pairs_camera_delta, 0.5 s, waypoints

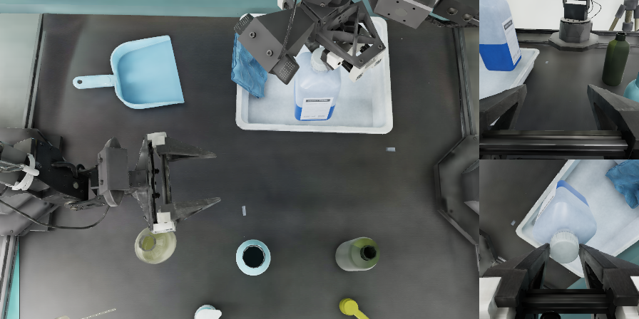R 119 -148 610, 9 30 95, -60 -74 29, 30. L -45 29 669, 99 -10 9, 12 96 -25, 65. Camera 803, -1 -26 -97

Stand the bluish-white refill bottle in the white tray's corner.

R: position x=+94 y=-119 z=+27 rotation rx=+1.0 ry=-2.6 rz=+3.5 grip=-15 | L: rotation rx=+0.0 ry=+0.0 rz=-0.1
